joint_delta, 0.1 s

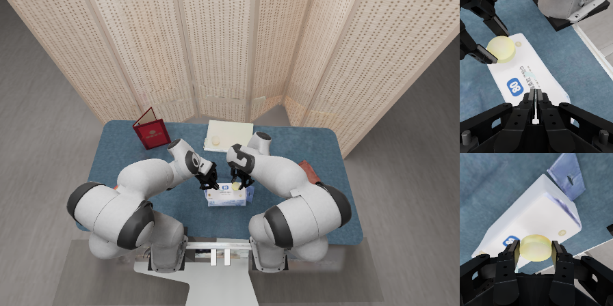R joints 7 -22 13 -165 34 126 -7, 246 -92 152, -30 30 -91, -70 -71 0, 39. L joints -20 -21 -8 -167 -54 131 88, 231 19 155, -27 -51 -82, -88 47 0, 2. Camera -189 -33 1264, 48 -2 -88, 0 -100 2

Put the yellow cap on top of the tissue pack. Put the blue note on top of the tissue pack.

R509473495479500495505461 L501502501504507495498498
